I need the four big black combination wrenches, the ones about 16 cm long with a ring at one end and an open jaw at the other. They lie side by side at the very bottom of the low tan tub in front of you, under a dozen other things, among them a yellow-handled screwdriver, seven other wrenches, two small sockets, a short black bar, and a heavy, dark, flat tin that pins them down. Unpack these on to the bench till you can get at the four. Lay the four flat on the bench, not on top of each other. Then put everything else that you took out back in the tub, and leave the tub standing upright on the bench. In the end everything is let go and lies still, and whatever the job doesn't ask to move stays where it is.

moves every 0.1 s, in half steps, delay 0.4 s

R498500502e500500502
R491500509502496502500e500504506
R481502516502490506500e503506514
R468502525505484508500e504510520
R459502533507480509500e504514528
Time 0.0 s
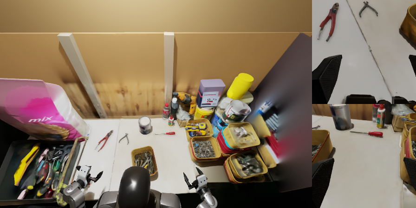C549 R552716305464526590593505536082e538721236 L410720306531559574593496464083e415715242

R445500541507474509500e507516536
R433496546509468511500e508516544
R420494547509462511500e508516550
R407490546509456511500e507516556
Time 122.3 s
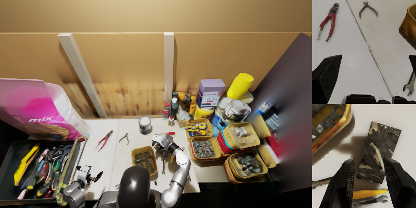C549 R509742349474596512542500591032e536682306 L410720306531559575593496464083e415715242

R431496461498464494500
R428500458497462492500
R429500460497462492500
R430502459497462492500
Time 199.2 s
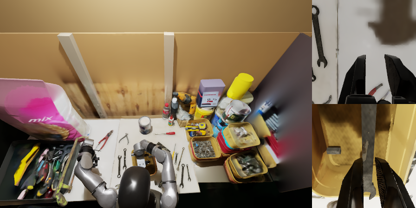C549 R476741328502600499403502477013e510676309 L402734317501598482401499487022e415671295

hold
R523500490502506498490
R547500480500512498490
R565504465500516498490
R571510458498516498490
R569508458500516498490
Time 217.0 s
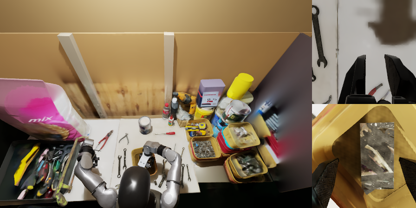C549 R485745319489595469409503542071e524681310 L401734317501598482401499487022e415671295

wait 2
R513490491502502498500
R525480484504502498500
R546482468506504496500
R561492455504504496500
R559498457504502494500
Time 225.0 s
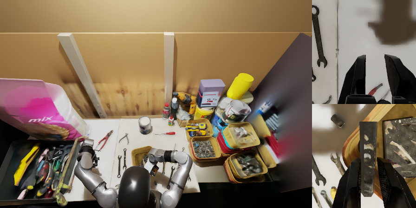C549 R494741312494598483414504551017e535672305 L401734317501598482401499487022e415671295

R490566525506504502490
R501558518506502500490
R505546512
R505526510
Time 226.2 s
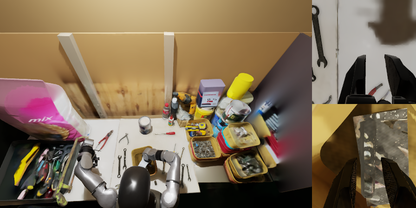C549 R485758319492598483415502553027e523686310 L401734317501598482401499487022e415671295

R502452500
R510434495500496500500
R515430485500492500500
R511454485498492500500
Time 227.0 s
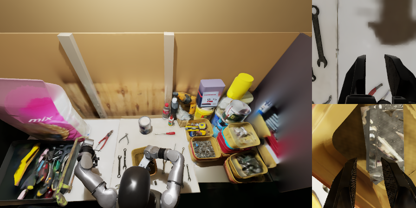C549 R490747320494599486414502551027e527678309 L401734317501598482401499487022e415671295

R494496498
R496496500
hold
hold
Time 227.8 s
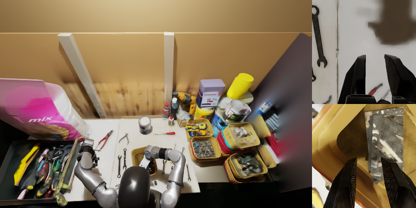C549 R489746319493599485414502550027e529677308 L401734317501598482401499487022e415671295

R535476489502494498500
R559476479502490498494
R572488470500486496495
R580494467500484496500
R552500476500488496500
R554502476502488496500
R564504475502488496500
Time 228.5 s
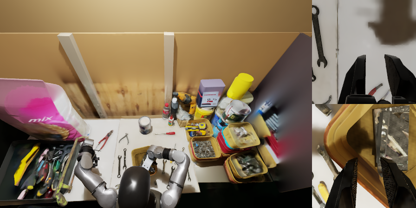C549 R495742318493599486413501549024e534673306 L401734317501598482401499487022e415671295

R580504471502486498500
R556506477500488498500
R556508473500486496500
R566512471500488496500
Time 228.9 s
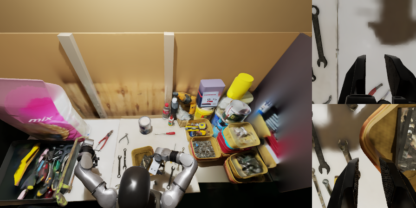C549 R508740313495599487410501544023e544671299 L401734317501598482401499487022e415671295

R582512467500486496500
R558512471498488496500
R554520472498488496500
R556526471498490496500
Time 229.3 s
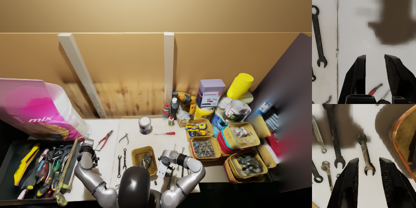C549 R517740311496599489408500539023e550670293 L401734317501598482401499487022e415671295

R562526471498490496500
R552522476498490496500
R535516481496494496500
R525522482496496496500
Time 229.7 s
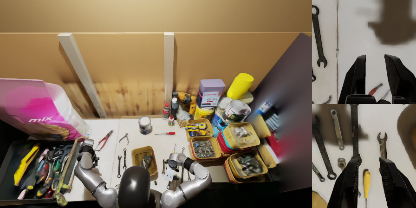C549 R527741307497599491406500533023e556670286 L401734317501598482401499487022e415671295

R519526484
R521528484498498498500
R519526486
R517522487
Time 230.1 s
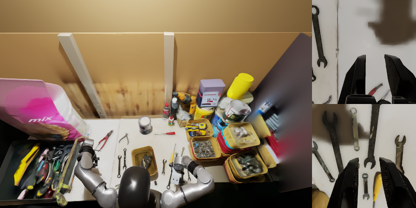C549 R534744304498600491404501528023e558671281 L401734317501598482401499487022e415671295

R515520487496498496500
R513518487
R515520487
R515520487
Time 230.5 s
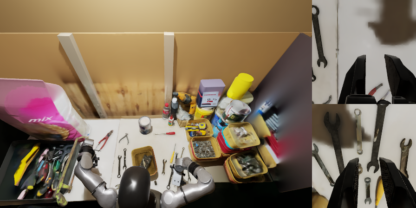C549 R536747303498600492404500527023e558672281 L401734317501598482401499487022e415671295

R511516489
R509510489
R507508489
R507508489
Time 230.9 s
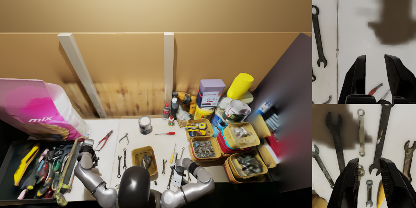C549 R538749303498600492403500526023e558672281 L401734317501598482401499487022e415671295

R507508489
R507506491
R504504494
R502502496
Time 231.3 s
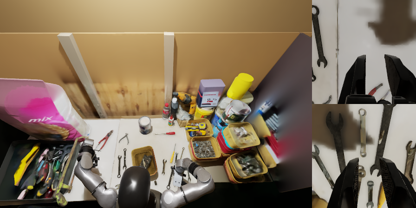C549 R538750303498600491403501526023e558673281 L401734317501598482401499487022e415671295

hold
hold
hold
R502526500500496500500
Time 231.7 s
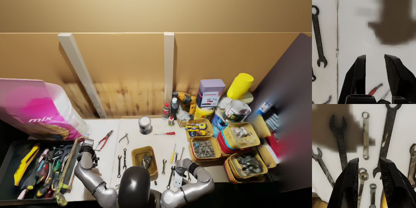C549 R539750302499600490403502526023e558673282 L401734317501598482401499487022e415671295

R502552500502494500500
R504564500
R504560504
R504544506
R504530506
R504516506
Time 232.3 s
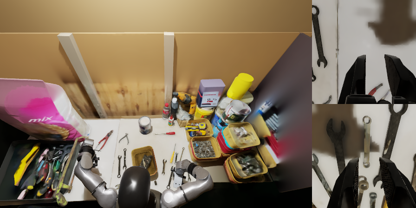C549 R539758300499599489403502523023e558676284 L401734317501598482401499487022e415671295

R502512502
R502508500
R502508500
R502504500
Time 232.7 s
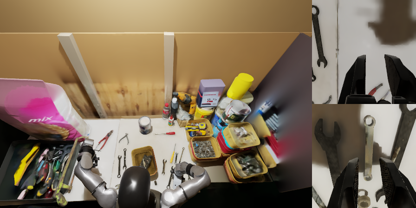C549 R539764300499600490403502523023e557679287 L401734317501598482401499487022e415671295

hold
R500502500500500500477
R500502500500500500477
R500502500500500500489
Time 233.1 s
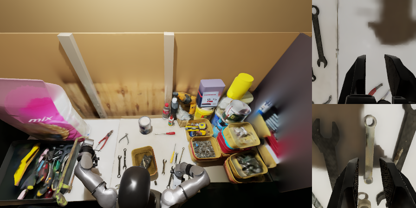C549 R539765300499600491403501523023e557680288 L401734317501598482401499487022e415671295

R500502498498500500492
R500502498498500500492
R500502498500500500492
R500472498
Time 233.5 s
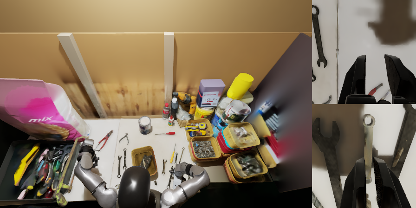C549 R539765301499600491403502523008e557680288 L401734317501598482401499487022e415671295

R500440498
R484410501498494502492
R464402497494488504492
R466436497494488504492
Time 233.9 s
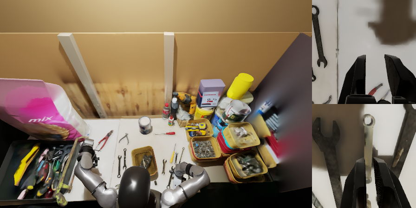C549 R539765301500600491403502523008e557679287 L401734317501598482401499487022e415671295

R479472494496494502492
R492494495
R492496501
R494496502
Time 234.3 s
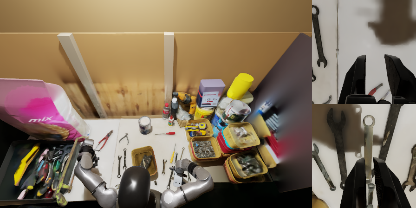C549 R538751303501600492402502521008e558673283 L401734317501598482401499487022e415671295

R494496502
R496496500
R498498500
hold
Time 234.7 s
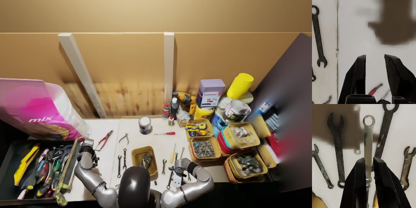C549 R537749302501600491402503519008e558672282 L401734317501598482401499487022e415671295

hold
hold
R486482505500496500492
R475464508500494500492
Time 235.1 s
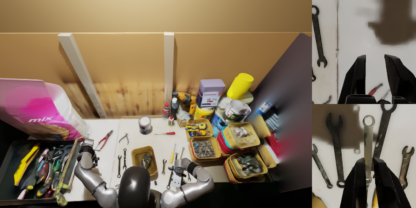C549 R536749302500600491402502519008e558672282 L401734317501598482401499487022e415671295

R451462512498492500492
R433472513496490500492
R431480514498490500492
R431484518500494502492
R428488522500494502492
R420492525500492502492
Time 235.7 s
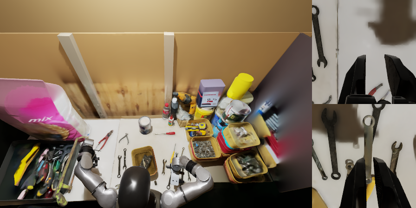C549 R529743304501600491401502513008e555670285 L401734317501598482401499487022e415671295

R449494518
R450494522502500500492
R440496525502496500492
R422496530502492500492
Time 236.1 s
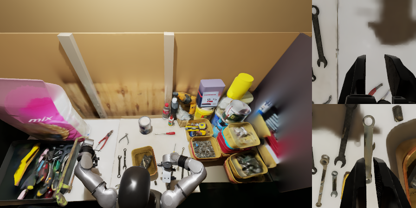C549 R517741306501599489400502506008e550670293 L401734317501598482401499487022e415671295

R450494526
R448494526504500502492
R438498527504496502492
R420500531504492502492
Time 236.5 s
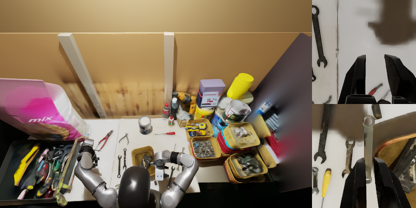C549 R505741309502599489400502500008e540670302 L401734317501598482401499487022e415671295

R448496526
R448498526502498502492
R440502527502496502492
R420508531502492502492
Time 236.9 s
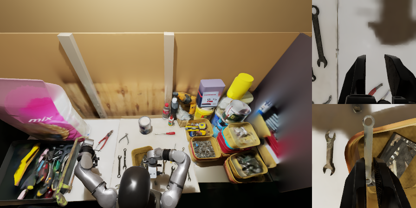C549 R494742313503599489400503495008e531672307 L401734317501598482401499487022e415671295

R425516534502494502492
R427524534502494504492
R454516530
R476528526
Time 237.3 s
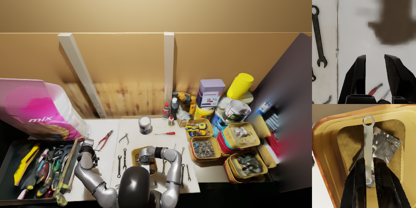C549 R485743315504599490400503491008e521675309 L401734317501598482401499487022e415671295

R490546521506500500492
R493556515
R501548518506500500492
R505530518
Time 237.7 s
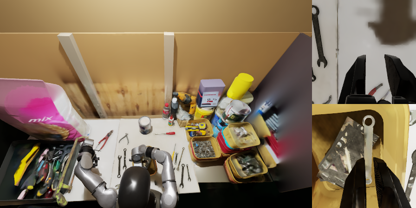C549 R473748319503599489401501486008e509683310 L401734317501598482401499487022e415671295

R505516514
R505504512504500498514
R505502510504500498511
R503500508504502498508
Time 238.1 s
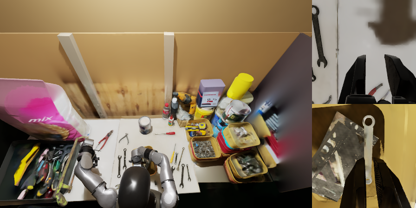C549 R472756319502599489401501485008e506688309 L401734317501598482401499487022e415671295

R503500508
R505500508
R504500506
R502472504
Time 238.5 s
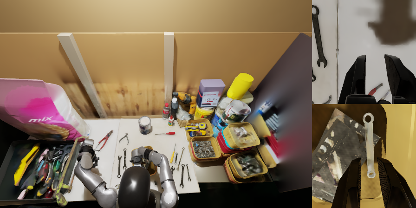C549 R472757319502599490401501485018e506689309 L401734317501598482401499487022e415671295

R500442504500502500500
R493422491496518502500
R486420477492530505500
R488448477492524505500
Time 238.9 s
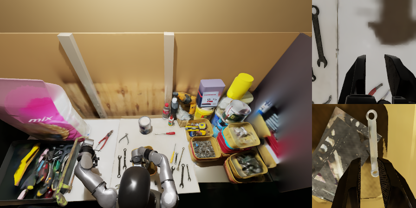C549 R473756320504600492401503486018e507687309 L401734317501598482401499487022e415671295

R488478481494512502500
R491494491
R494494496
R494494496
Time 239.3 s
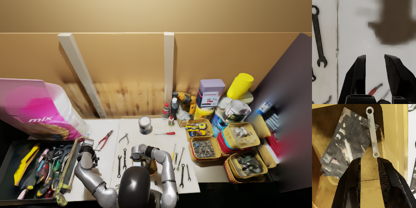C549 R473744320502600490400502498018e510680310 L401734317501598482401499487022e415671295

R492496497
R494496498
hold
hold
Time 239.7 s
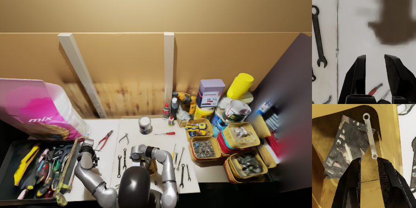C549 R472744319502599490400502500018e510679310 L401734317501598482401499487022e415671295

hold
hold
R493494487498508500500
R488488471498516500500
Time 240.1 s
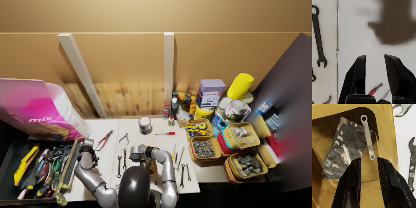C549 R472743318502599489400502500018e510678310 L401734317501598482401499487022e415671295

R478490446496528502500
R470494430494534502500
R468500422492538501500
R468504422494540500500
R480504449496526500500
R485512459496524500500
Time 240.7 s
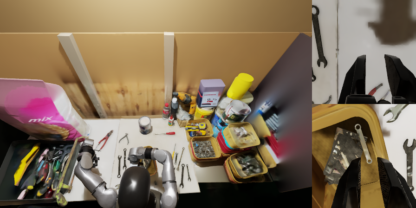C549 R469741313500599488401501511018e510676309 L401734317501598482401499487022e415671295

R483520463496524502500
R480522457496524500500
R490514471498516500500
R493516483498514500500
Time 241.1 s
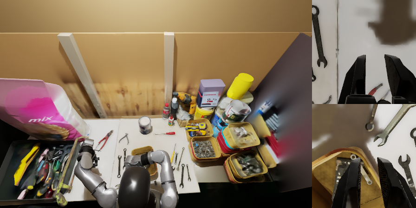C549 R464741302497599486405502530018e506675309 L401734317501598482401499487022e415671295

R495522486498512502500
R495524488498512502500
R495520490498510502500
R497518490498506500500
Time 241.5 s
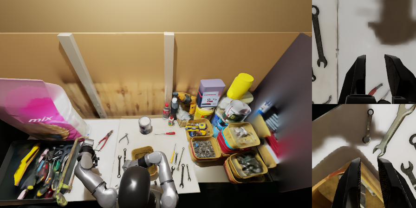C549 R461744296496599485409502541018e503677308 L401734317501598482401499487022e415671295

R497516492498506500500
R500516494498506500500
R500516494498506500500
R499516492498506500500
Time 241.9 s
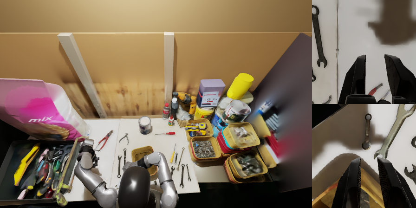C549 R460748294494599484412502548018e502680308 L401734317501598482401499487022e415671295

R500512496
R502508498
R502504498
R502504496
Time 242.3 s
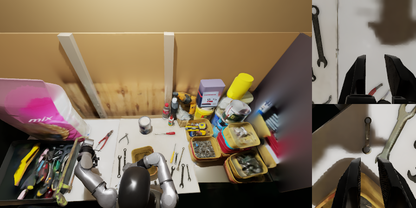C549 R460750293493598484414502551018e501682308 L401734317501598482401499487022e415671295

R502504496
R500504496
R500502498
R500502498
hold
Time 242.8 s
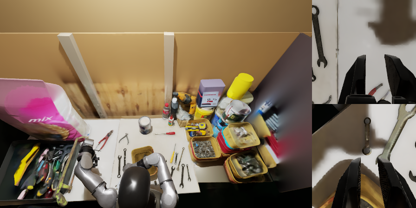C549 R460750293493598484415502552018e501683308 L401734317501598482401499487022e415671295

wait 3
R496526496
R493552491502502500500
R492564495
R494560502506502500500
R496544506
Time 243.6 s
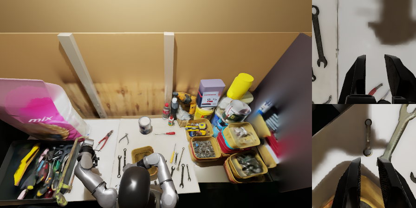C549 R460751292493598483415503552018e500684307 L401734317501598482401499487022e415671295

R496532504
R498520504
R498514502
R500508504
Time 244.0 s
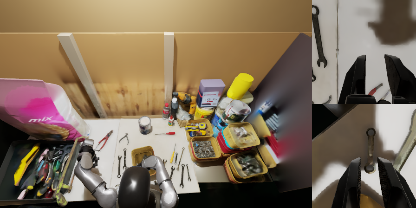C549 R458762289493598483415503552018e498691306 L401734317501598482401499487022e415671295

R500506502
R500504500
R500504502
R500504502500500500481
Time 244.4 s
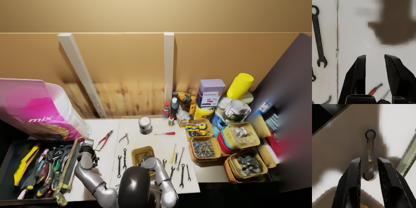C549 R458765290493598484415503553018e497693305 L401734317501598482401499487022e415671295

R500504502500500500481
R502504500502500500492
R502504500502500500493
R502504502502500500493
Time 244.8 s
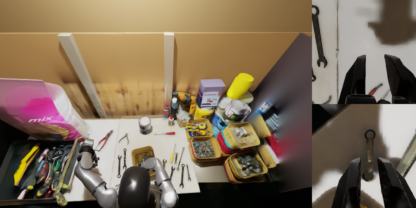C549 R458765290493598484415502552008e497693305 L401734317501598482401499487022e415671295

R500472504
R500442504502502500493
R500404496498516500493
R499386486494530500493
R506396498494534500493
R511416509496530500493
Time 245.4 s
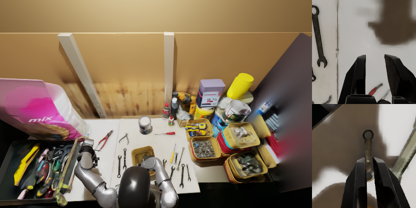C549 R458761292493599487415501553007e498691305 L401734317501598482401499487022e415671295

R507452509498516500493
R502476500498506500493
R498490496
R498492498
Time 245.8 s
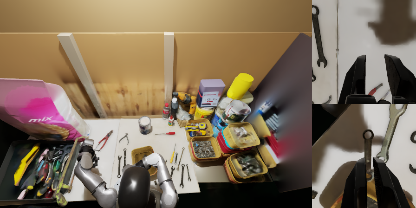C549 R458746293491599487425501566007e500683307 L401734317501598482401499487022e415671295

R498494498
R498494498
R498494500
hold
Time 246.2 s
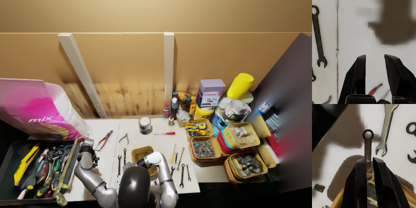C549 R459742293490599487428502570007e502680308 L401734317501598482401499487022e415671295

hold
hold
hold
R509496517500508500493
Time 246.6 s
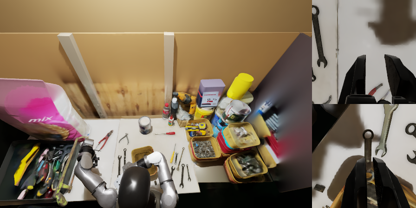C549 R459742293490599487428502570007e502680308 L401734317501598482401499487022e415671295

R519492535500514500493
R532494552498524500493
R537500559498530500493
R534504549498526498493
R534504551500526498493
